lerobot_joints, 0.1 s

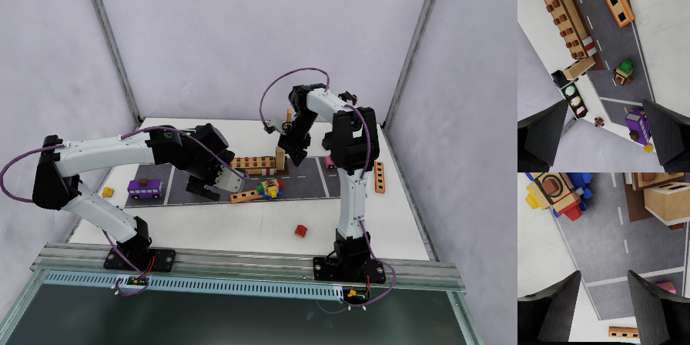R joints 20 110 99 -72 -18 -61, 348 -158 129, 1 33 -94, 99 -14 -3, 55. L joints -67 67 62 -55 -21 51, 183 104 195, 51 -29 -81, -76 28 -59, 87. Camera -459 -83 819, 72 5 -69, 6 -100 -1
{"right_j1.pos": 19.6, "right_j2.pos": 109.9, "right_j3.pos": 99.2, "right_j4.pos": -71.6, "right_j5.pos": -17.8, "right_j6.pos": -60.8, "right_grip.pos": 62, "left_j1.pos": -66.9, "left_j2.pos": 66.7, "left_j3.pos": 62.0, "left_j4.pos": -54.9, "left_j5.pos": -21.1, "left_j6.pos": 51.3, "left_grip.pos": 100}

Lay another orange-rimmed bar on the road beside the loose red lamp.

{"right_j1.pos": 13.7, "right_j2.pos": 109.6, "right_j3.pos": 101.9, "right_j4.pos": -72.0, "right_j5.pos": -14.4, "right_j6.pos": -52.3, "right_grip.pos": 62, "left_j1.pos": -56.1, "left_j2.pos": 64.7, "left_j3.pos": 64.2, "left_j4.pos": -56.7, "left_j5.pos": -12.9, "left_j6.pos": 46.3, "left_grip.pos": 100}
